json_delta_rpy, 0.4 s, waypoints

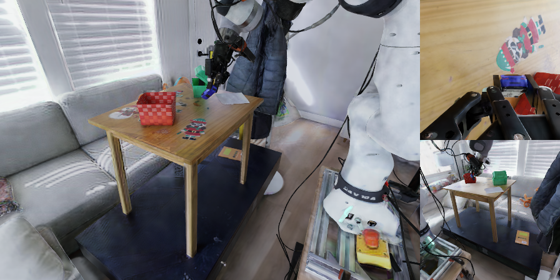R 553 -32 110, -2 58 -82, 22 80 56, 32. Camera 145 670 366, 44 -73 -52, -86 -51 1

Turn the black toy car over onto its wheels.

{"arm": {"position": {"x": -17.5, "y": 19.0, "z": -4.6}, "rotation": {"roll": 8.2, "pitch": 26.4, "yaw": -12.1}, "grip": 0.00}}
